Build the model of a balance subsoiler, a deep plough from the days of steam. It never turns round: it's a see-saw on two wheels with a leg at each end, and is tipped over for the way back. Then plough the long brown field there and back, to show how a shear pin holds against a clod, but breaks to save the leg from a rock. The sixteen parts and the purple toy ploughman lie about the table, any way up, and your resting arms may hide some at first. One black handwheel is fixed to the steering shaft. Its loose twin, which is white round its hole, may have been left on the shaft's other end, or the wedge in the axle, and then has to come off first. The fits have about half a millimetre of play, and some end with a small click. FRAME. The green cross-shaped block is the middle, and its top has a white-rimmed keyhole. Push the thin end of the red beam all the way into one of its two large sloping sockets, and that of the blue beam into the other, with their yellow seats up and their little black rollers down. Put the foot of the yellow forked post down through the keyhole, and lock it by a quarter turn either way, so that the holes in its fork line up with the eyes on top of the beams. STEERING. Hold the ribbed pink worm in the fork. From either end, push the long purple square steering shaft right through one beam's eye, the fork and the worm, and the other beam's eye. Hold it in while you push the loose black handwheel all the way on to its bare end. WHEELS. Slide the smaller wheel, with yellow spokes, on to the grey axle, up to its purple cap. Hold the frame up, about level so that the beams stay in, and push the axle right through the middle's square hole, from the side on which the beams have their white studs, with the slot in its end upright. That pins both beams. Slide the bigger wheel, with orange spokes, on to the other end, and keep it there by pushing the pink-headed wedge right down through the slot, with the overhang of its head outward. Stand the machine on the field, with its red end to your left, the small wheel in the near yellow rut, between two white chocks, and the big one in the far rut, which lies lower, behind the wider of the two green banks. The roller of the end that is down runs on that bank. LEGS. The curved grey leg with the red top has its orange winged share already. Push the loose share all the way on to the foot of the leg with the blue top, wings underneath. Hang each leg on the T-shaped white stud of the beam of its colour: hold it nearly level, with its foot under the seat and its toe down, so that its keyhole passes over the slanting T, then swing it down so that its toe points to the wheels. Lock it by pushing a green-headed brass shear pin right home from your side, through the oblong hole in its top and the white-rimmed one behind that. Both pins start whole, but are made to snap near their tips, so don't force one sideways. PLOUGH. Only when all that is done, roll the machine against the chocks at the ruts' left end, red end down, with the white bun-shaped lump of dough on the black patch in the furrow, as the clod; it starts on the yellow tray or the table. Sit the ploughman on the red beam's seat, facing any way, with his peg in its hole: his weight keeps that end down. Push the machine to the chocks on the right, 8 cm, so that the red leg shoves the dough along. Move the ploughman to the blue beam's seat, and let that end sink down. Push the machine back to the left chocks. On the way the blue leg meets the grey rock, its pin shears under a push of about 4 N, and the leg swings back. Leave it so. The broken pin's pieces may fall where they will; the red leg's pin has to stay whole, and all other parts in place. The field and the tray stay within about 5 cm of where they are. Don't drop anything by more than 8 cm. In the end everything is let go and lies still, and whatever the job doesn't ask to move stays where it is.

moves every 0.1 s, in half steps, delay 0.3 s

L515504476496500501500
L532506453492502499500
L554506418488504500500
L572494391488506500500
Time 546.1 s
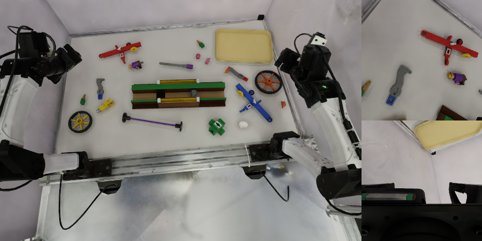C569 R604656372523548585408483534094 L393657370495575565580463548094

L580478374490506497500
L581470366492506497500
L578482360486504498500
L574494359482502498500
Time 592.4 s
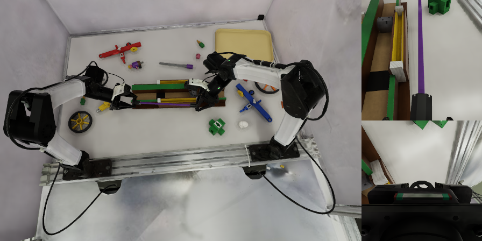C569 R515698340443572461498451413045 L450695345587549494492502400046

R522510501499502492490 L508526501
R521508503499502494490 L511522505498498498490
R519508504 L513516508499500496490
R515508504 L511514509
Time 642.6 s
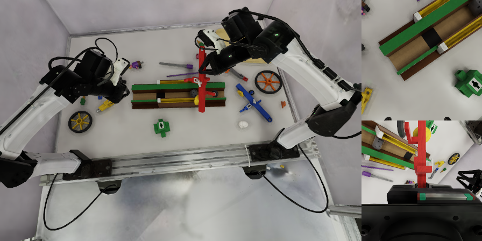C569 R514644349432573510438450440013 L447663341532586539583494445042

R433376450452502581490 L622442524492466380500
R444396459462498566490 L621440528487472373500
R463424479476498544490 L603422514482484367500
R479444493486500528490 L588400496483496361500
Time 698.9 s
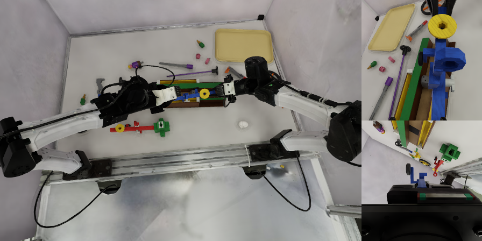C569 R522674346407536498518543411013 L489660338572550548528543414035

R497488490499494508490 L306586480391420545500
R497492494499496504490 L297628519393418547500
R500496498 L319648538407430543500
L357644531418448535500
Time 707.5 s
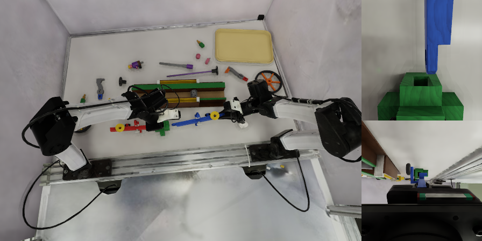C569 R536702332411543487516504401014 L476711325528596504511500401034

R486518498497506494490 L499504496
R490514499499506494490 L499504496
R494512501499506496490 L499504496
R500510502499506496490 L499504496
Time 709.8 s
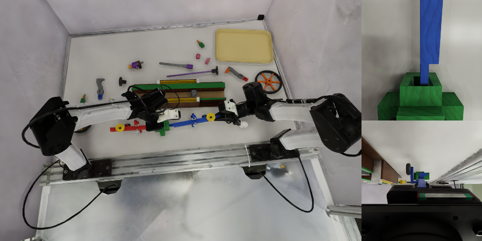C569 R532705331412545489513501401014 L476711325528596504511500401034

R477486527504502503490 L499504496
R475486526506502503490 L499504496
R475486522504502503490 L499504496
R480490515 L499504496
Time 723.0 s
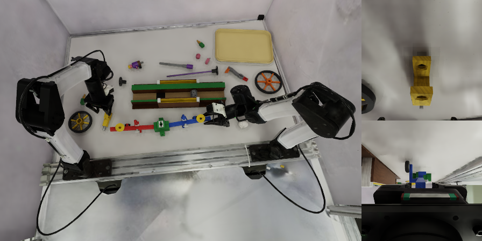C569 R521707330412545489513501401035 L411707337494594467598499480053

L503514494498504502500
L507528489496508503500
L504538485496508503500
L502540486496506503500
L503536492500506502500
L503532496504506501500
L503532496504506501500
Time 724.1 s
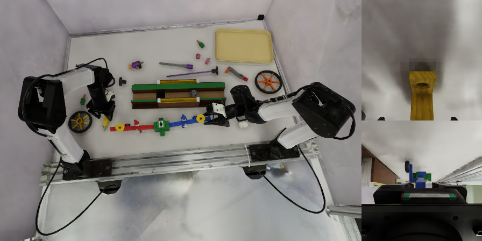C569 R521707330412545489513501401035 L410715333493593463598499480053

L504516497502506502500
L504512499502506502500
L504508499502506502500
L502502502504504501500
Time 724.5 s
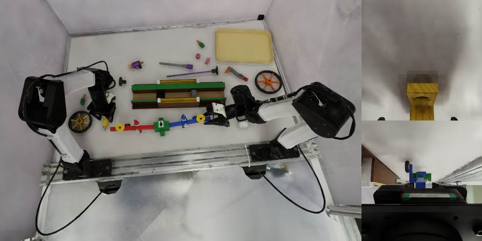C569 R521707330412545489513501401035 L410718332493593464598499480053

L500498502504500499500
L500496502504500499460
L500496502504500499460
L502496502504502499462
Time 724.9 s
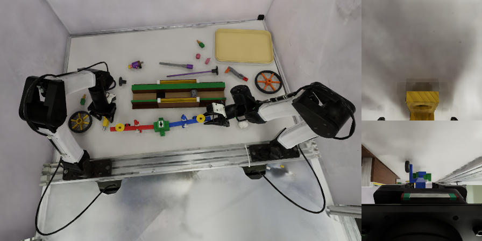C569 R521707330412545489513501401035 L410719333493593465598499480053

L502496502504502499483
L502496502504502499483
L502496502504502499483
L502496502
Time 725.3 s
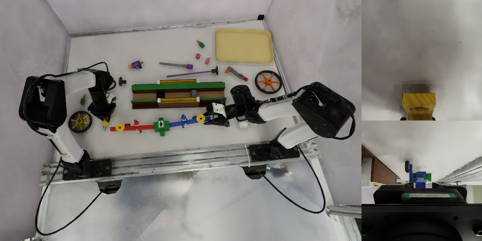C569 R521707330412545489513501401035 L410719333493593465598499480018

L502496502
L502496502
L501496504
L501496504
L500496502
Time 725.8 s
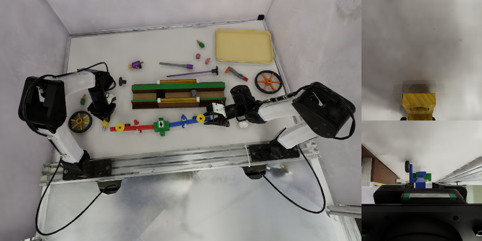C569 R521707330412545489513501401035 L410719332494594465598499480018

L500496502
hold
hold
hold
hold
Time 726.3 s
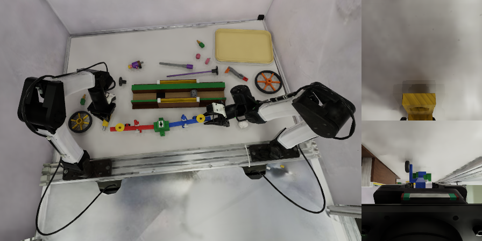C569 R521707330412545489513501401035 L410719333494594466598499480018

R496494499500498502500 L505474505502502500490
R494488499501498506500 L510450513504504499490
R498494500500498502500 L517418522510500499490
R502502502500500500500 L522394529514496498490
R502504500 L551400562531482490490
L579412592544468482490
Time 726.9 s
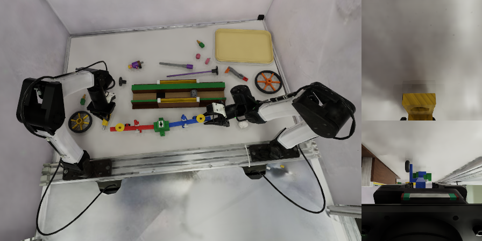C569 R521707330412545489513501401035 L411716334494595468598499479018

R508488503500496502500 L608430617552458469490
R517472506503494504500 L625438633555452460490
R527444506517494504500 L636434639556450450490
R530420500533492504500 L642424644557452444490
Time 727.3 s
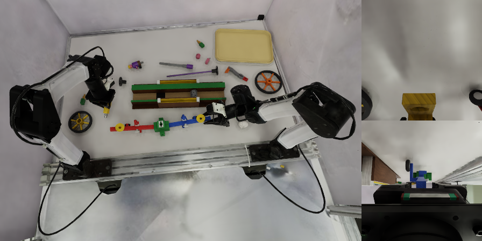C569 R521707331411545489513501401035 L418701344499599486599498485018

R505378489566494511506 L650406637554456436490
R480352487591500516506 L653394631551460431490
R456352502605510516508 L653376619546464425490
R445360526609520516505 L654362609544468421490
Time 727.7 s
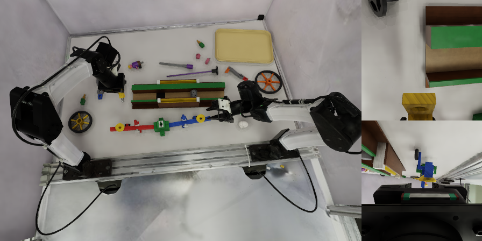C569 R525697334409542496511514402036 L435694361518598511598482503018

R443378584607536516507 L654344592539476418490
R444382625608546520505 L654332580537482414490
R442382653606548526505 L650320565535488413490
R441374659605546532500 L646314551530492411490
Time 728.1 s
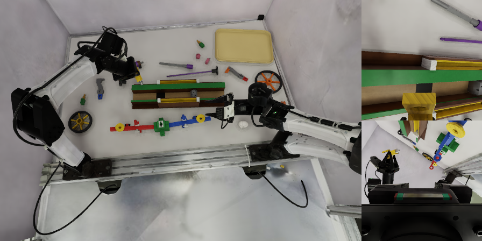C569 R519672331404527512507560420045 L454681374540585534588454512018

R445374661598544537500 L635332532525498414490
R453364660595542544500 L623348516521502418490
R461386632578534538500 L597380513517504429490
R470410605563528532500 L574404512514506440490
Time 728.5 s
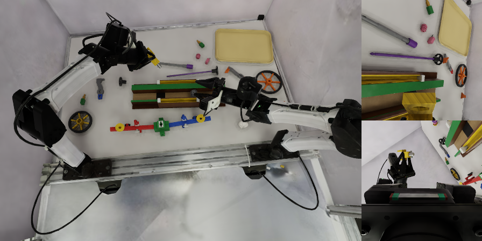C569 R509663350408512537492588452051 L473662381563563546566426512018

R475428566541518523500 L548432512512504456490
R476438544528512516500 L532452512510504470490
R483454524518508512500 L525464509511504480490
R492468513511508507500 L521470507510504485490
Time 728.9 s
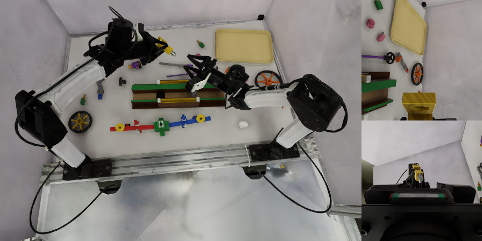C569 R502653371414487550476596484051 L486649382577541549543410509018

R497488508506506503500 L519476506511504488490
R497496508504506501500 L519480506509504489490
R495496507504504501500 L517482506509504491490
R495496507504504501500 L513488506507504493490
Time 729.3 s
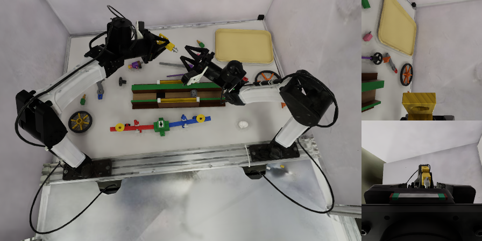C569 R500647374417478551470595492051 L487646383579536549537407508018

R495496505 L507496507505502495490
R496496503 L505504505
R498496500 L501508506
R498496498 L499508504
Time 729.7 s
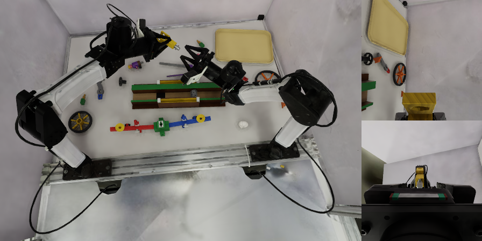C569 R500647375417477552470595494051 L489643383582530549533406504018

R497498496 L498506502
R497500496
R497502496
hold
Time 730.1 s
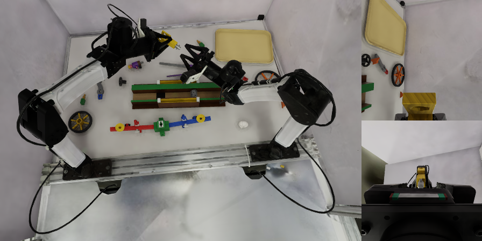C569 R500646376418476552469595495051 L490644383582529549532405503018

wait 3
R495498511500492500500
R493494521500486500500
R483492520502488500500
R478494517502492500500
R476498515
R476502515
R481504511
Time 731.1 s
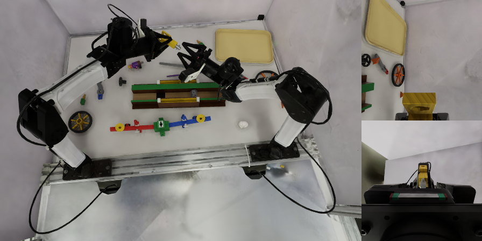C569 R497644377416474548469595497051 L490644383582529549532405503018

R481506509495498495500
R481508509495498495500
R479508509495498495500
R481510511495498495500
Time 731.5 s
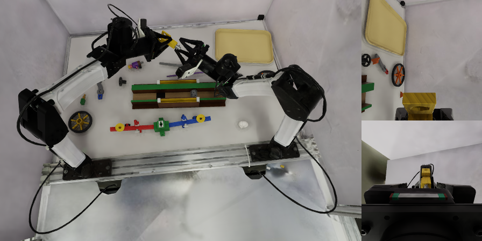C569 R494643380417473548468595498051 L490644383582529549532405503018

R481512511493498495500
R485512508493498495500
R489512508495498495500
R493514505495498495500
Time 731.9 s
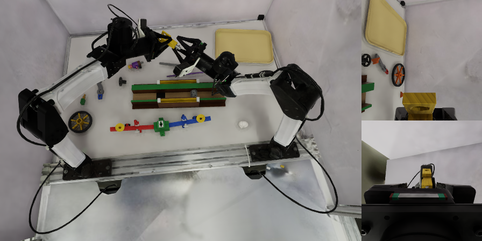C569 R492642381416473547468595497051 L490644383582529549532405503018

R493514505496498497500
R492514501
R492512501496500497460
R494508501497500496460
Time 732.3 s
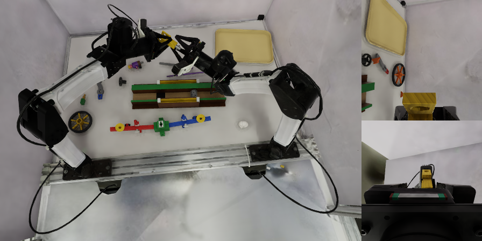C569 R491642381416473547468595497051 L490644383582530549532405504018

R496506501497500496462
R498500502500500498483
R498500502500500498483
R498500500500500498483
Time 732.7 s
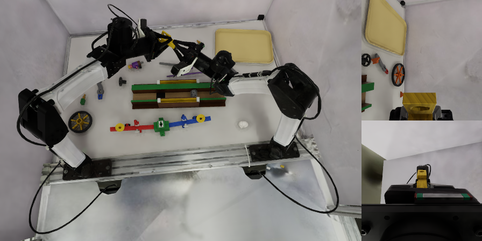C569 R490643382416475547469595496017 L490644383582529549532405504018

hold
hold
hold
hold
R506502499 L497502510500496502523
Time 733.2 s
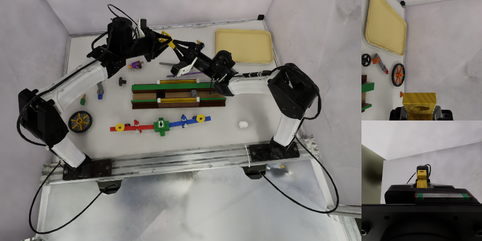C569 R490643382416475547470595496017 L490644383582529549532405504018

R510506501 L493504521500492502523
R506504499 L497502510500496502522
R500498498 L506494497502502500500
L487490492502502500500
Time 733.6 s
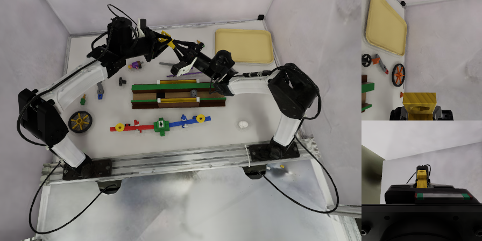C569 R490643382415476548470595496017 L489644383582530549532405504029

L460486491504500503500
R502494498 L434464477512500517500
R502494498 L416434459520500528500
R504492499 L407460426530514561500
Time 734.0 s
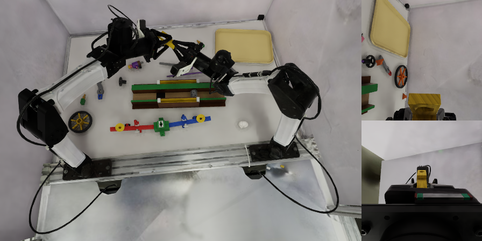C569 R490644382415477548471596496017 L488646384580532550534406506040

R506492499 L410502401537526592500
R506492499 L401562382533544615500
R504492499 L386608372525554630500
R504494501 L375616361518566631500
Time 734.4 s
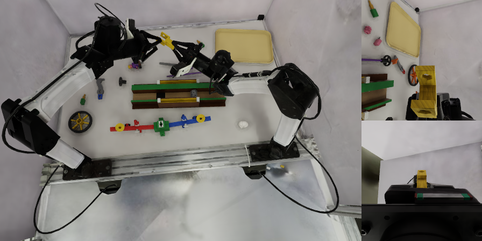C569 R489644382415477547472596495017 L478642377575541551548412501040

R504496501 L368608356511576628500
R504498501 L373596366505576610500
L383586378501574597500
L413572407499562569500
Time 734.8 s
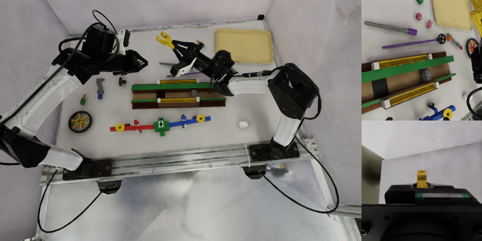C569 R489644381415476547471596496017 L462653360554572544584451477040

L443556433498552547500
R506482471508490501490 L487500465513544518500
R512462440518480502490 L520452485526542497500
R516444397532464498490 L551402489541552478511
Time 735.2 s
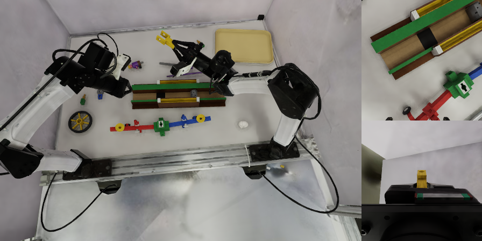C569 R489643381415476547470595496017 L447665344530590530586488450040

R520430362544452494490 L571366490554562465511
R519416338556444493490 L591336490564574451516
R517414324561440492490 L604318490571582444509
R512424331559442490490 L608320494571586444514
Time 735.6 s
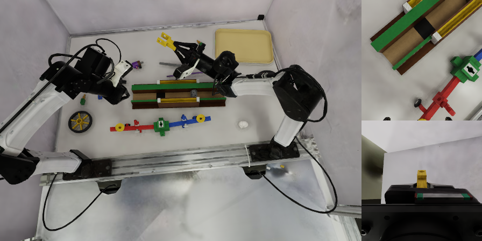C569 R492636372411471535470595501017 L448661339536588532572496431050

R507438340555444489490 L613322499571588444509
R501470373542456484490 L616322491571588444510
R495490404532464484490 L618324480571590444500
R487516449516480484490 L608358477560576452500
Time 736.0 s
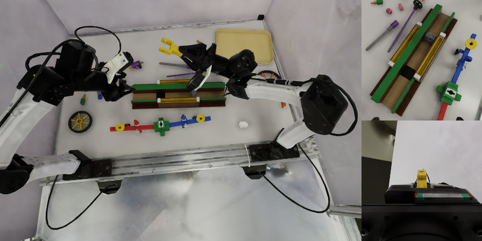C569 R496617348407463502464591522017 L460639338566565537544506411067

R480534483506490485490 L598388475549564457500
R479538497500496486490 L580428479532544469500
R480534501498498488490 L571452486523530479500
R480534501496498488490 L548464494516518484500
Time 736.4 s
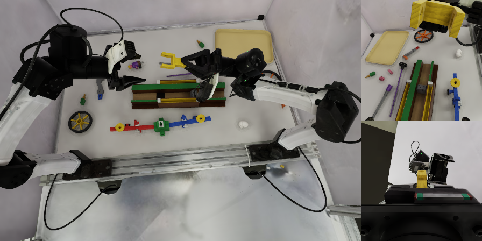C569 R497614338407466486463588529017 L473622338586543526518521404071

R482532500497498490490 L532468498513512488500
R482532500497498490490 L518468500511508488500
R482532500497498490490 L516472498509508491500
R482530500495498491490 L516472496509508491500
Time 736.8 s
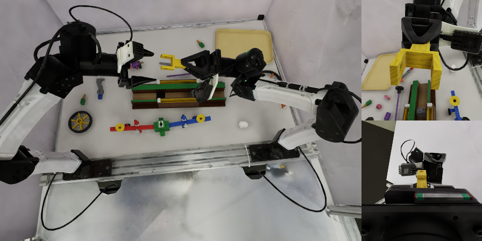C569 R497614338407467485464588530017 L481619336592535518508528404071

R488524502497498492490 L514474496507508491500
R494514501497498494490 L512476496507508493500
R500504500 L510482497505506495500
L506488497
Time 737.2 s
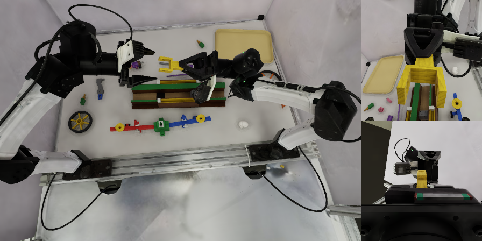C569 R495617337406469485466590529017 L482618336592533518508529405071

L502496498
R502496502
R502496502 L498504500
R502496502 L498504502
